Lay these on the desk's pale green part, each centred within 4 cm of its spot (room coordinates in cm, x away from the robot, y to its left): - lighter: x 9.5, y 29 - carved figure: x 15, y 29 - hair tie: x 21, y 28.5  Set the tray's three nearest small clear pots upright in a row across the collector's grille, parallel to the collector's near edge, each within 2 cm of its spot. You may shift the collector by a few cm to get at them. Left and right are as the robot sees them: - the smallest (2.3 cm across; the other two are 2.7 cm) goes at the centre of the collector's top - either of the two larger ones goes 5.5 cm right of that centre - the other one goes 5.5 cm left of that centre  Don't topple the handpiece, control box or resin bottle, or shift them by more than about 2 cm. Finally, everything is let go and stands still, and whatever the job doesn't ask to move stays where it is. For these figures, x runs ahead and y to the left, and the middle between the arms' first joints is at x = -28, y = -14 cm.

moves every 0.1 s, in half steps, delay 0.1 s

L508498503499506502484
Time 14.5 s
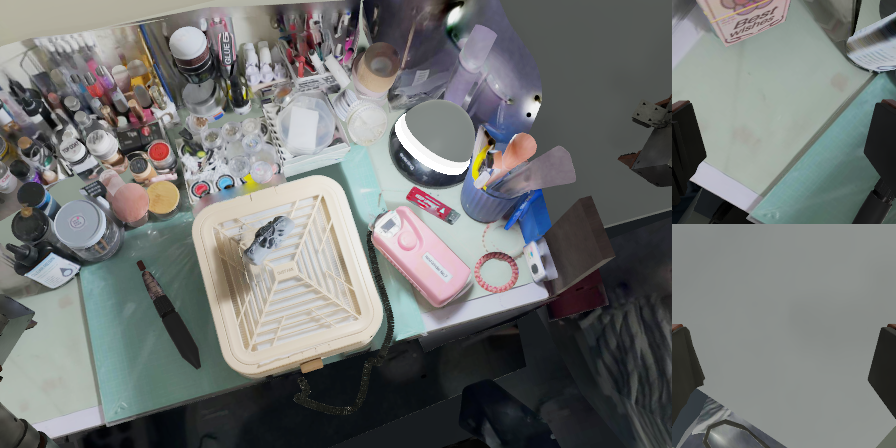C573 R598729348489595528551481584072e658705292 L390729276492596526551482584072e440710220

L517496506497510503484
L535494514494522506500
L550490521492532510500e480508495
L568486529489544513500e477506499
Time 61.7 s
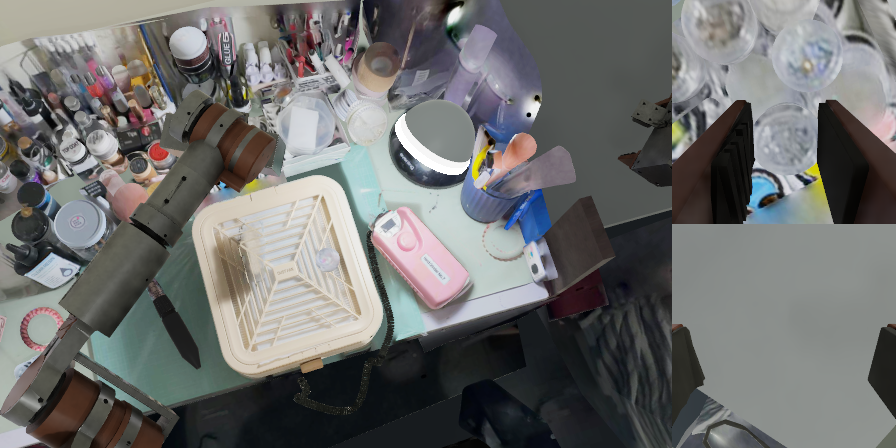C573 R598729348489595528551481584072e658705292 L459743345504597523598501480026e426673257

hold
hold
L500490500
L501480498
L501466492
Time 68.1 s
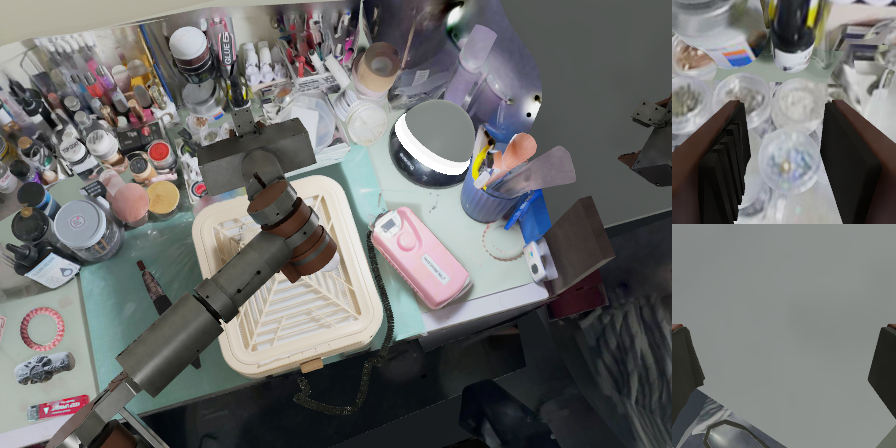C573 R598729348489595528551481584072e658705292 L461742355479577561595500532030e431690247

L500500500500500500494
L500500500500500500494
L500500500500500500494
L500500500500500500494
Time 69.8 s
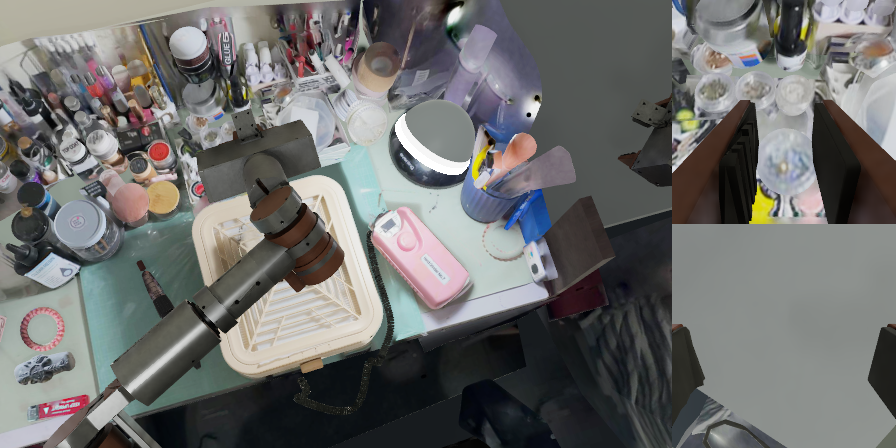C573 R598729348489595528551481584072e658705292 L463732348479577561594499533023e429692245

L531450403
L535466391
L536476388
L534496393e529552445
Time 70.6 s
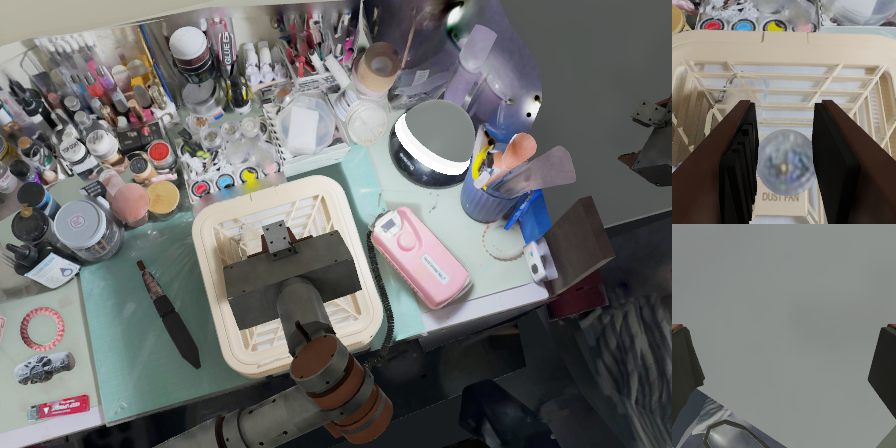C573 R598729348489595528551481584072e658705292 L475725309479576561595500532023e434708228

L506524481e518522466
L503524491e520520467
L504524495
L500512500499500502514
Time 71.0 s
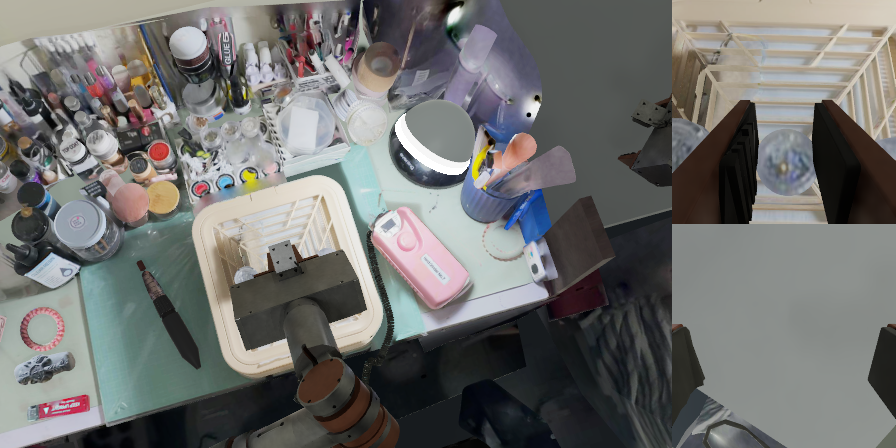C573 R598729348489595528551481584072e658705292 L476729305480576561595499532023e436712222

L498504499499500502512
hold
hold
hold
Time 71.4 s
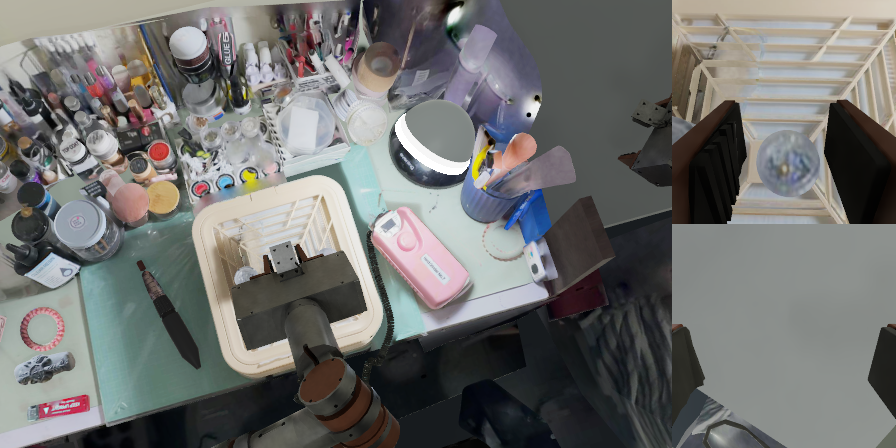C573 R598729348489595528551481584072e658705292 L476730305479576561595500532035e436712222

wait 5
L500488500
L500476500
L502458501500500500537
L502444501500500500537e525488513
L503426503501500498518e533480522
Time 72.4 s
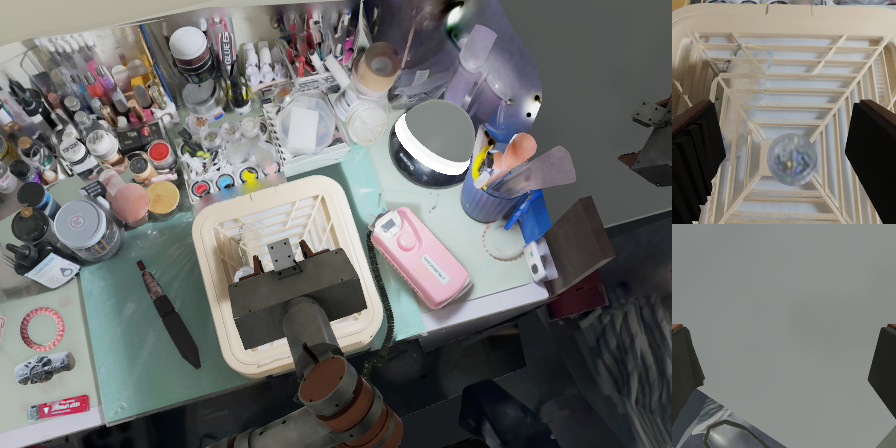C573 R598729348489595528551481584072e658705292 L476724305478577560595501533063e438710224

L502412501
L501430503
L503456503
L502482501
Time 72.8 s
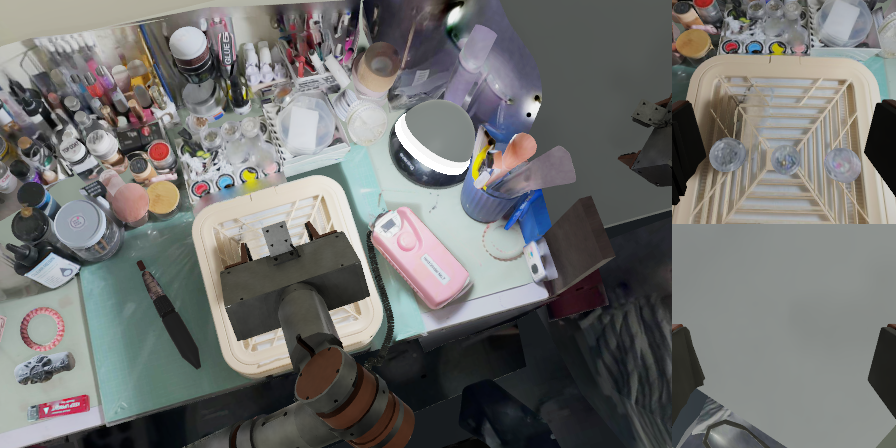C573 R598729348489595528551481584072e658705292 L476709305479577561594500533072e443706229

L502494501
hold
hold
hold
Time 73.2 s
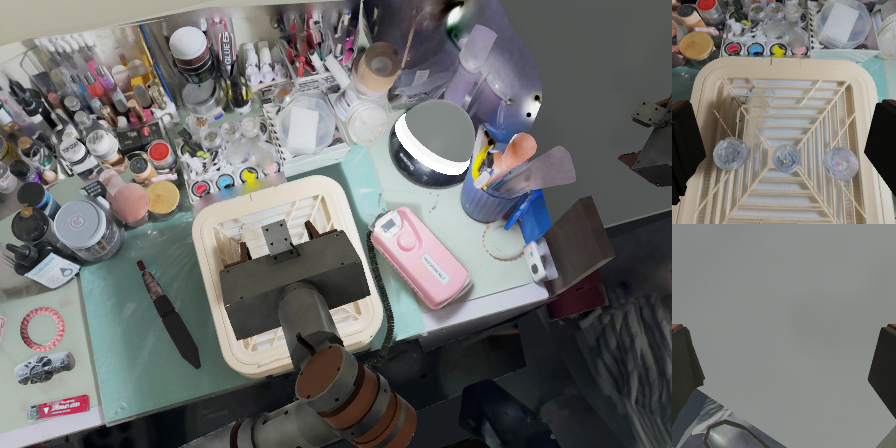C573 R598729348489595528551481584072e658705292 L476708305479577561594500533072e444705230

hold
hold
hold
hold
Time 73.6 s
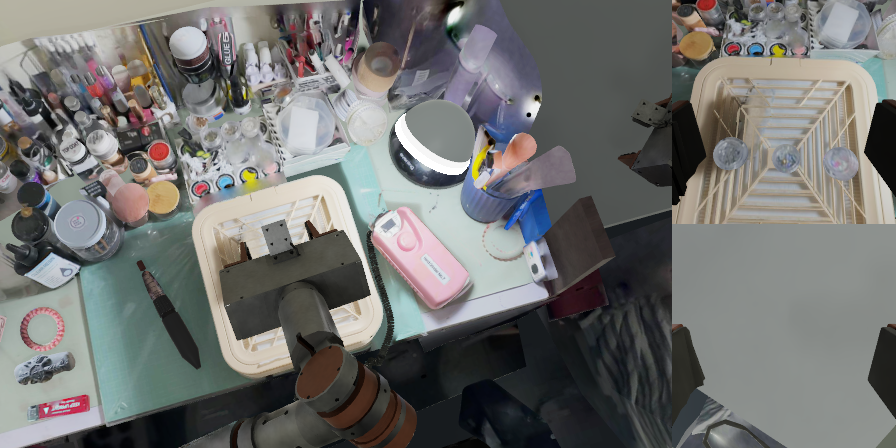C573 R598729348489595528551481584072e658705292 L476708305479577561594500533072e444705230

hold
hold
hold
hold
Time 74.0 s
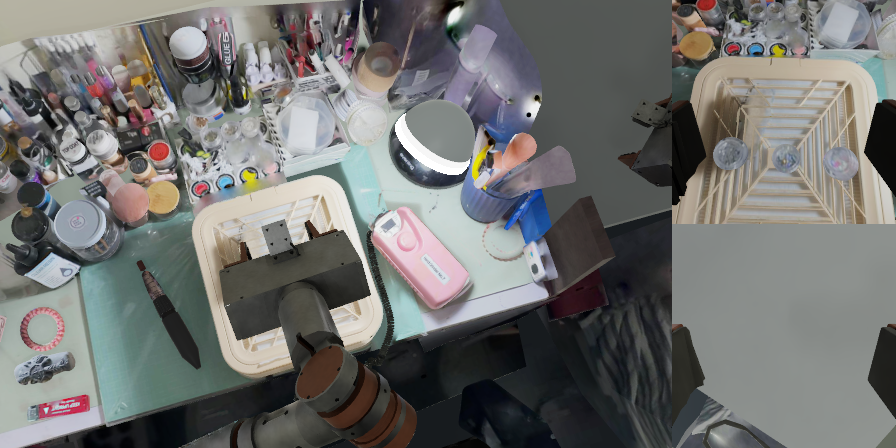C573 R598729348489595528551481584072e658705292 L476708305479577561594500533072e444705230

hold
hold
hold
hold
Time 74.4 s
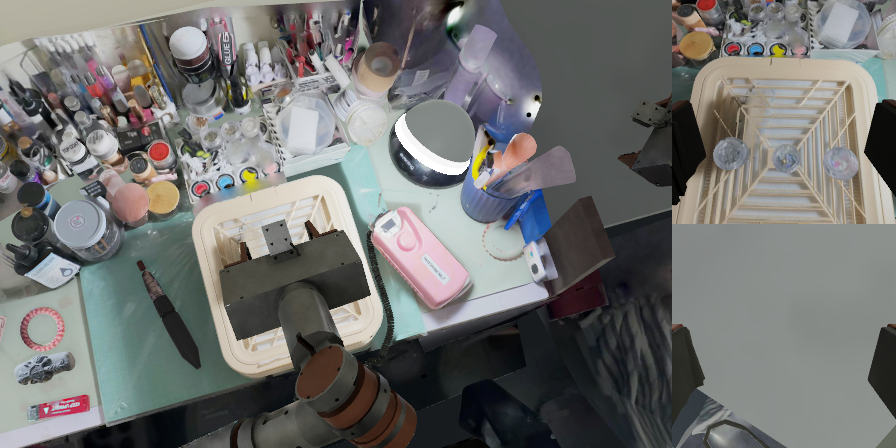C573 R598729348489595528551481584072e658705292 L476708305479577561594500533072e444705230

done
